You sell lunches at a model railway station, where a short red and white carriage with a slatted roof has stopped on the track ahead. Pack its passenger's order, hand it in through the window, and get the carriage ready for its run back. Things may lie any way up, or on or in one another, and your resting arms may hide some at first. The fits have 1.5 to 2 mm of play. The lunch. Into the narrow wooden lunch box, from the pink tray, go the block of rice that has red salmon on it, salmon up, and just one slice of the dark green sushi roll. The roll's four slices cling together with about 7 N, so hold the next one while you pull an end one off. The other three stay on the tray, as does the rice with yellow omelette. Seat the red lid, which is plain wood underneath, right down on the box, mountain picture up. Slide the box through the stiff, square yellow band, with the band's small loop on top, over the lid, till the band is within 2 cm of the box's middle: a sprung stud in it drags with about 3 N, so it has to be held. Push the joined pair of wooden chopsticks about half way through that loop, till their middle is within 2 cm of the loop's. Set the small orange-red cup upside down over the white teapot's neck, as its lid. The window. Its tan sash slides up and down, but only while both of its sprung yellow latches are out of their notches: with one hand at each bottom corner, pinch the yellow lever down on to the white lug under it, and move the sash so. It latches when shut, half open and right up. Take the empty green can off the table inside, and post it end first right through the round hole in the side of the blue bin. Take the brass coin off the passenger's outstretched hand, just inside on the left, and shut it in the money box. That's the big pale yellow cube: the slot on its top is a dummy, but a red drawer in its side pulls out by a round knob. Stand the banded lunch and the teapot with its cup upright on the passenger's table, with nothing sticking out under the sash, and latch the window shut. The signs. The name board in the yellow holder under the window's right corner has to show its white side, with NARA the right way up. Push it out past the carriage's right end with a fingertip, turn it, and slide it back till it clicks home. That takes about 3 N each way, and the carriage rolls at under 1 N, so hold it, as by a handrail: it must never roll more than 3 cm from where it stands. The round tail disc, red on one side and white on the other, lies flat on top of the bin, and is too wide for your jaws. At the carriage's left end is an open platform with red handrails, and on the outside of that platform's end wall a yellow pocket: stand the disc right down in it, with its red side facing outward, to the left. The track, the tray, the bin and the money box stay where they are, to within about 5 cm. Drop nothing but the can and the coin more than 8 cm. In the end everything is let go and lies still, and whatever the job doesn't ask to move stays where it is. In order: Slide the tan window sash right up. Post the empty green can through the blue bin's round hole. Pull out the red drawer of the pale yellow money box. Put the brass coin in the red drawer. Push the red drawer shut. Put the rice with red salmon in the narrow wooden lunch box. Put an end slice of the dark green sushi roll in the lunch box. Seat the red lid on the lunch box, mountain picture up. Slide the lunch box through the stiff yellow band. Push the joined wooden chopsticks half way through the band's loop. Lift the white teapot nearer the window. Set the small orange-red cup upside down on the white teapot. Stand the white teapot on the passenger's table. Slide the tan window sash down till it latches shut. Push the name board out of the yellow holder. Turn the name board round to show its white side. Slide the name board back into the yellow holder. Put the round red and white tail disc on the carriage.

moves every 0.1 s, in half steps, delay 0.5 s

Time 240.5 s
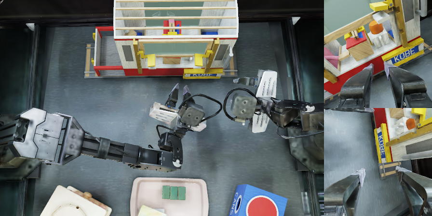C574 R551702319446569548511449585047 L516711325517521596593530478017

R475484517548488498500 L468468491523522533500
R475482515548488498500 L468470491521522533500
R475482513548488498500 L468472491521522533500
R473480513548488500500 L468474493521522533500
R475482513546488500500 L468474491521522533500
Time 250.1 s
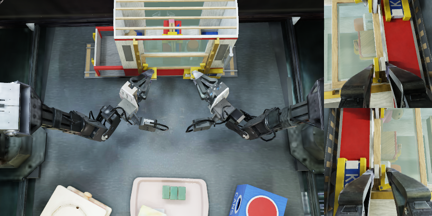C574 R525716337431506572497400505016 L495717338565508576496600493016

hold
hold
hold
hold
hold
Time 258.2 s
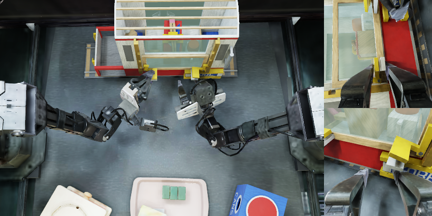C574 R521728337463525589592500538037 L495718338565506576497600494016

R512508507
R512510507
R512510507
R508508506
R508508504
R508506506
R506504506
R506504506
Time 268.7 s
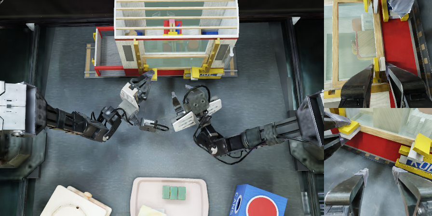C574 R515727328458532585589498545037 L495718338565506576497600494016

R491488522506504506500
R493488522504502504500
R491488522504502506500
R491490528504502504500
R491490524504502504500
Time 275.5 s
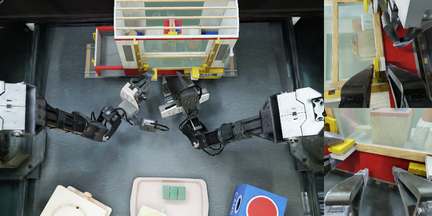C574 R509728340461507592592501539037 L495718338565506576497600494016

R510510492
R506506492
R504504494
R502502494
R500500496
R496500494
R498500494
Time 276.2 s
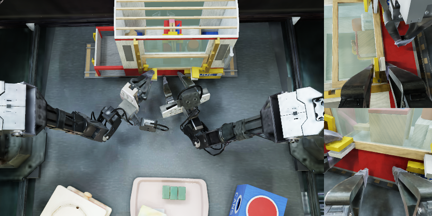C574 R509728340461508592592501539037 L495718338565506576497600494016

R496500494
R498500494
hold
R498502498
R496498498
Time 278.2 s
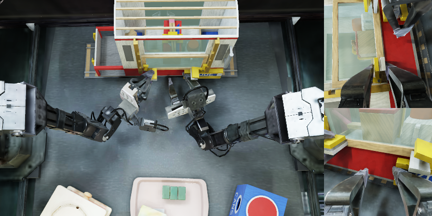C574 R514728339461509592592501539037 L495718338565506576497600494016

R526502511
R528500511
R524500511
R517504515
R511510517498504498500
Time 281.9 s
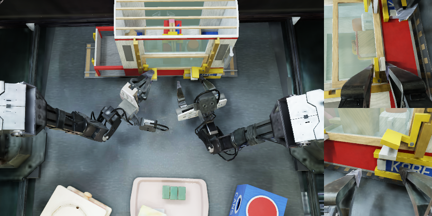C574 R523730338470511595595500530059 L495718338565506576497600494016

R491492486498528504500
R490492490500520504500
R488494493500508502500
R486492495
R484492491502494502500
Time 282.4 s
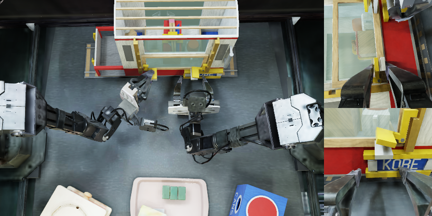C574 R526730339502512599600498498059 L495718338565506576497600494016

R486490495502494504500
R486488501500494504500
R486488503500494504500
R486488499502494504500
R484488493502494504500
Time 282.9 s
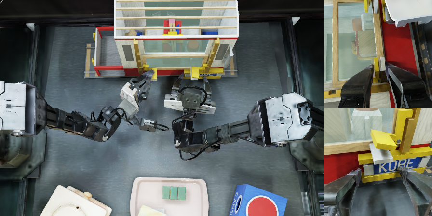C574 R527730341516513598599498484059 L495718338565506576497600494016

R484486495502494504500
R484488495502494504500
R484488495502494504500
R484488495502494504500
R484486495502494504500
R484486495502494504500
R486488495502494504500
R486486495502494504500
R486486495500494504500
R484488495500494504500
R484486495500496504500
R486486495
R486486493
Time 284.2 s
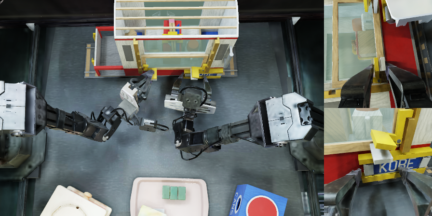C574 R527730341515513598599499485059 L495718338565506576497600494016

R488488493
R488488493
R490490494
R492492496
R494494496
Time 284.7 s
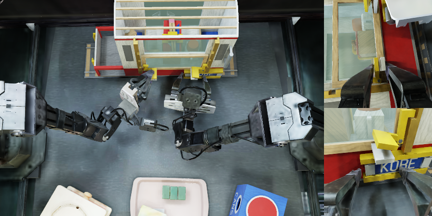C574 R527731341514513598599499486059 L495718338565506576497600494016

R496498496
R498498496
R500500496
R500502496
hold
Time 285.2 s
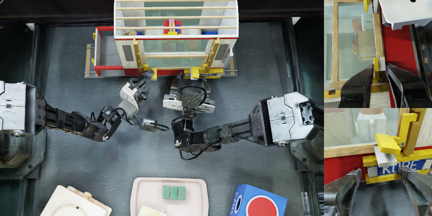C574 R526729341513513598599500487059 L495718338565506576497600494016

R500500496
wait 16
R508502496
R516502493
R524502493
R526498495
R532500497
R536500500
R540502504
R536500506
R528500503
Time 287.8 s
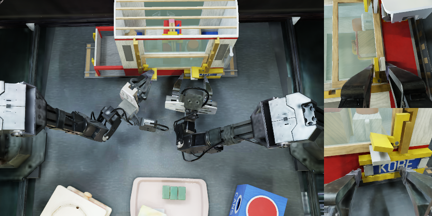C574 R527729340513513598599500487059 L495718338565506576497600494016

R524502503
R522502503
R522502503
R522504501
R516500505
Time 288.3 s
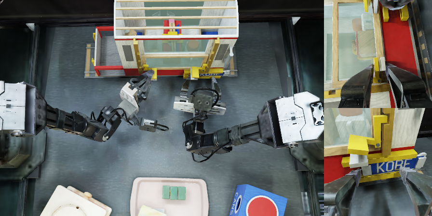C574 R534729340513513598599501487060 L495718338565506576497600494016

R512500509
R508502508
R510502508
R506502506
R506502504
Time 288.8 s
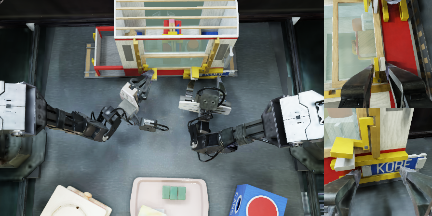C574 R537729340513513598599501487060 L495718338565506576497600494016

R506502506
R504502504
R504502504
R504502504
R504502504
hold
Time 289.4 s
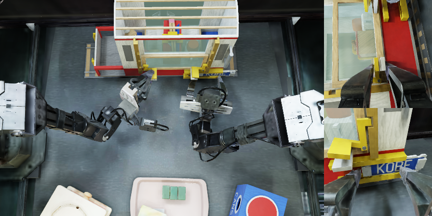C574 R538729340512513598599500488060 L495718338565506576497600494016

hold
hold
hold
hold
hold
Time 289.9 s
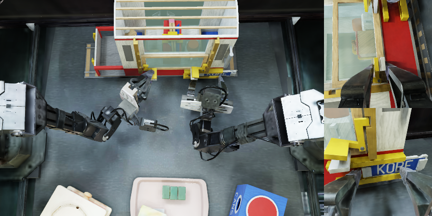C574 R538729341513513598599500487060 L495718338565506576497600494016

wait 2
R495494472498496498500
R491488442496492498500
R487486435496490498500
R491478440490482496500
R500472452482474491500
R506466458476468491500
R506468458476464493500
R508472462476462493500
R508474466476460493500
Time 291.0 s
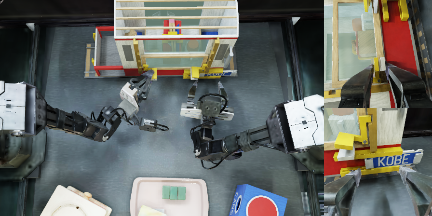C574 R538728334509515598600499491060 L495718338565506576497600494016

R508476466476458493500
R508476466478458493500
R508478466478458495500
R508480466480458495500
R507480468482456497500
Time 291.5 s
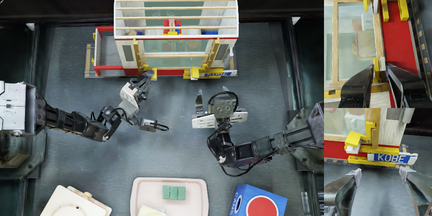C574 R540721326487532594599493515060 L495718338565506576497600494016

R507482470484456499500
R509484474486456499500
R511486480488456497500
R515490487492456498500
R514494491496454498500
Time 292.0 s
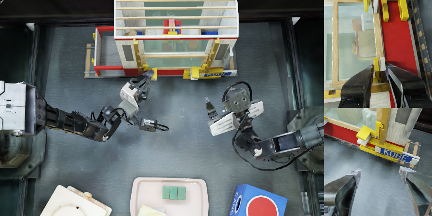C574 R542715320462548579589496545060 L495718338565506576497600494016

R516500495500454496500
R518504501504456494500
R520506503508456494500
R520506503510456496500
R522506505514458499500
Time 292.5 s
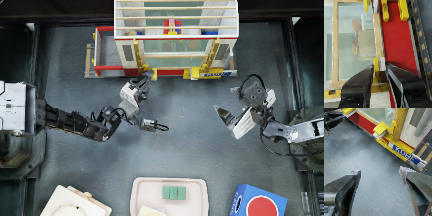C574 R545710316440554559571502570060 L495718338565506576497600494016

R522506505516460499500
R524510505520462497500
R522510505522462499500
R518510511514470503500
R517514517508476502500
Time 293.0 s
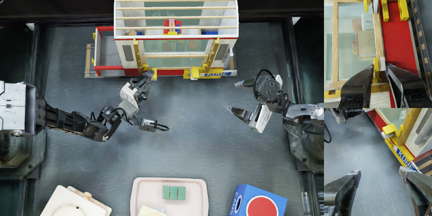C574 R550708317422551537541496591060 L495718338565506576497600494016

R517522525502480500500
R517530531498484498500
R514538537488486499500
R514538543482488503500
R512532551477490511500
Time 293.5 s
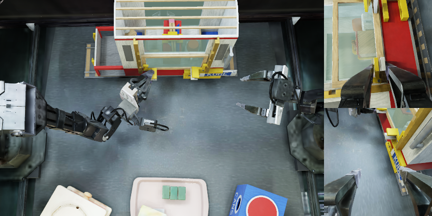C574 R556708321414545524515478596060 L495718338565506576497600494016

R508528554477490517500
R502516538483494513500
R500516534483496513500
R498516534485494515500
R502518538483498517500
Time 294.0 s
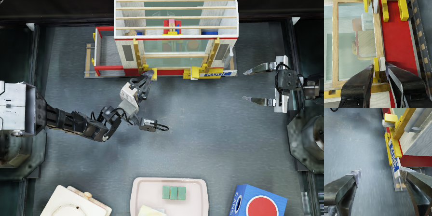C574 R561716328412547513503479598060 L495718338565506576497600494016

R501510528489500512500
R497508524492498510500
R497508522494498510500
R499508522491498512500
R499508522493500512500
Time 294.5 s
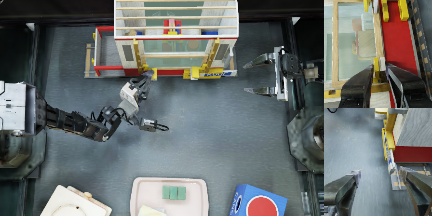C574 R563721335408540503500491600060 L495718338565506576497600494016

R499508522494500510500
R499508522494500510500
R499506522494500510500
R499504518496500508500
R498502510498500506500
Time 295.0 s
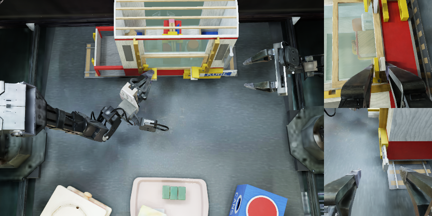C574 R564724339406535500499497600060 L495718338565506576497600494016

R498498508
R498498508
R498498508
R496498508
R498500506
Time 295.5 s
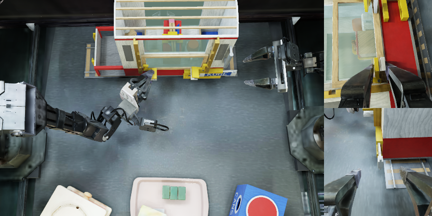C574 R564725342405531498499501600060 L495718338565506576497600494016

R498500504
hold
hold
hold
hold
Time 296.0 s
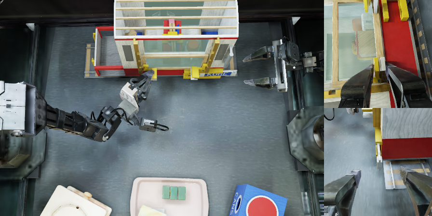C574 R564725342405530498499501600060 L495718338565506576497600494016

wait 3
R496504490498498500478
R493510482496498502478
R485516481496498500488
R477516483
R471518485498498498500
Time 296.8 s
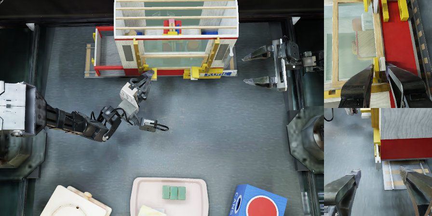C574 R564725343404529499499501600060 L495718338565506576497600494016

R472514491
R474510495500498500500
R484508495
R486506497
R484506497
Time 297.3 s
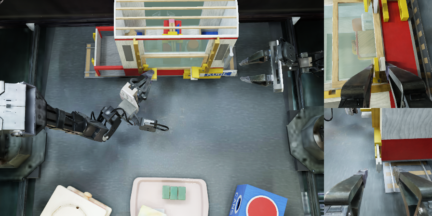C574 R561727342404528499499501600039 L495718338565506576497600494016

R482506497
R482508495
R486506497
R494502498
R500500498
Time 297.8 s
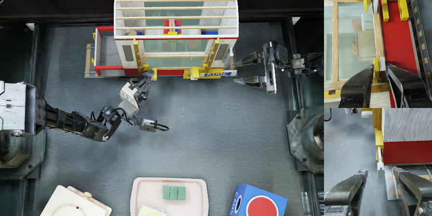C574 R557729342404528499499501600039 L495718338565506576497600494016

R502500500
hold
hold
hold
hold
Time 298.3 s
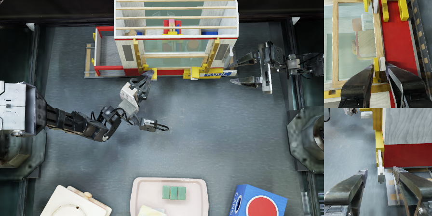C574 R555729342404528498498501600039 L495718338565506576497600494016

hold
R500500500500502500461
R500500500500502500461
R500500498500502500476
R500500498500500500491
R500500498500500500492
R500500496500500500492
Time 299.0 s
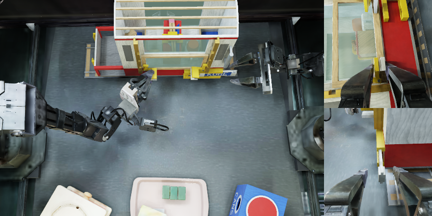C574 R555730342404528498498500600032 L495718338565506576497600494016

R524498495
R546496492
R560496497
R558496497
R552498496
R546498494
R536500494498500502492
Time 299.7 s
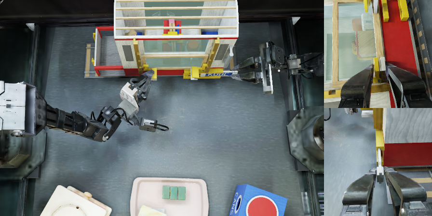C574 R557730342404529498498500600009 L495718338565506576497600494016

R530500495
R524500499
R522502499
R520502499
R518502501
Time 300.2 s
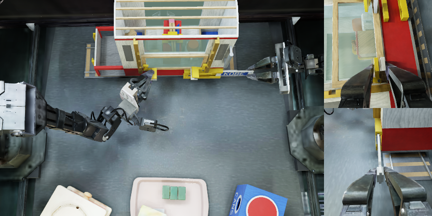C574 R568729342404529499499500600009 L495718338565506576497600494016

R516502503
R512502505
R506502502
R500502500
hold
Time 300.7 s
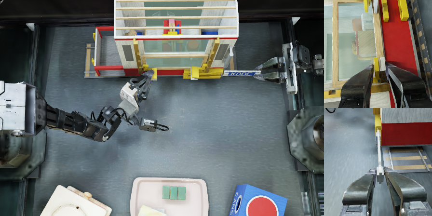C574 R573729342404528499499500600009 L495718338565506576497600494016

hold
hold
hold
hold
hold
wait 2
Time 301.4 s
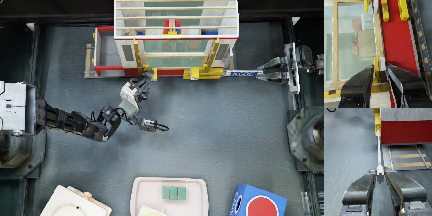C574 R575729342404528499499501600009 L495718338565506576497600494016

hold
L502500498500500500523
L500500500500500500523
L500502500500500500518
hold
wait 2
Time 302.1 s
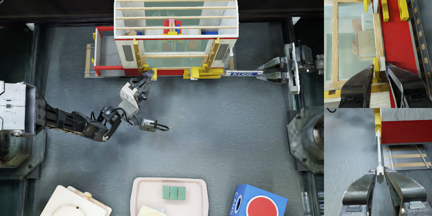C574 R575730342404528499499501600009 L495718338565506576497600494018

hold
R505492484 L481496477498502500500
R510486464 L464494452496504502500
R512484460 L460490444496506502500
R507488468 L476486451492518504500
R503492480 L486482461486526503500
R501496486 L497478470484536507500
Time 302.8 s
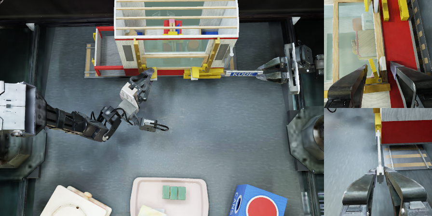C574 R575730342404528499499501600010 L495718338564506576497600494038

R500498490 L505478476483540511500
R500498490 L507480480489540518500
R500498492 L507482478493542522500
R500498492 L509484476499540524500
R500500494 L509488476505540526500
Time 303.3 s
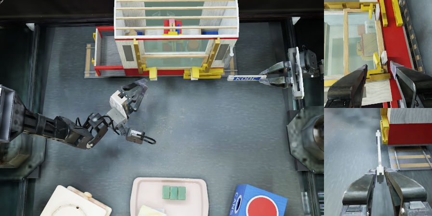C574 R576727337404528499498500600010 L491714328573512567495599488038

L511490476511536529500
R500500496 L513486481515534529500
L515490483519530531500
L515490487523528531500
L515492487525524531500
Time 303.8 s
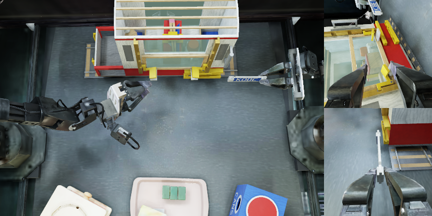C574 R576727337404528499499500600010 L493709323588527540477596486038

L515492489527522529500
L515490489529522527500
L515490487531522527500
L515490483533524530500
L515490483531522529500
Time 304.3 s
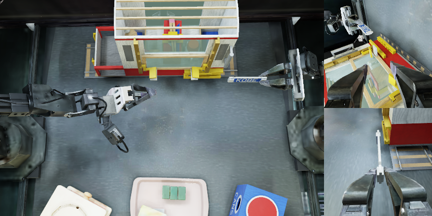C574 R576727336404528499499501600010 L496707318587544522454589506038

L517490483529522529500
L515490483527522527500
L513496487515514519500
L511498486517514519500
L513500485523516523500
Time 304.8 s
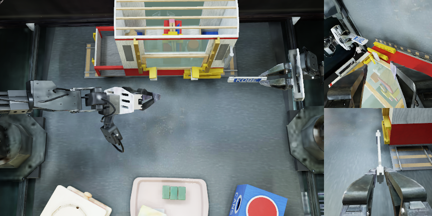C574 R576727336404528499499501600010 L498706316579558520439572533038

L513500485519514519500
L515500487521514519500
L515500487527516523500
L513502489521512519500
L508502490512508511500
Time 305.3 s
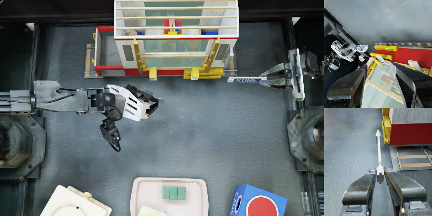C574 R576727336404528499499501600010 L500703314570568521433553553038

L506502496
L506502496
L506502498
L508502496
L506502496
